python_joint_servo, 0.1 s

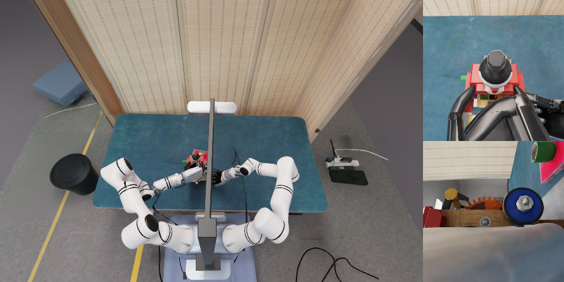R joints 63 -82 28 -84 105 23 -34, 393 18 131, 68 73 1, 0 1 -100, 47, tips -27 90 128, -43 128 148, -35 73 84, -48 74 69, -61 80 56. L joints -68 -72 18 -106 88 74 97, 387 70 236, 68 -4 -73, -6 -100 1, 61, tips 32 82 125, 52 136 140, 44 73 82, 57 75 69, 70 80 55. Camera -156 -2 1303, 54 -1 -84, -1 -100 1
right.servo_j([1.100, -1.437, 0.485, -1.470, 1.838, 0.400, -0.599])
right.gripper.move(0.047)
right.move_thumb(-0.027, 0.090, 0.128)
right.move_index(-0.043, 0.128, 0.148)
right.move_middle(-0.035, 0.073, 0.084)
right.move_ring(-0.048, 0.074, 0.069)
right.move_little(-0.061, 0.080, 0.056)
left.servo_j([-1.184, -1.264, 0.315, -1.855, 1.540, 1.293, 1.691])
left.gripper.move(0.061)
left.move_thumb(0.032, 0.082, 0.125)
left.move_index(0.052, 0.136, 0.140)
left.move_middle(0.044, 0.073, 0.082)
left.move_ring(0.057, 0.075, 0.069)
left.move_little(0.070, 0.080, 0.055)

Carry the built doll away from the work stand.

right.gripper.move(0.000)
right.move_index(-0.043, 0.127, 0.148)
left.servo_j([-1.183, -1.264, 0.311, -1.858, 1.531, 1.292, 1.702])
left.gripper.move(0.016)
left.move_thumb(0.033, 0.082, 0.125)
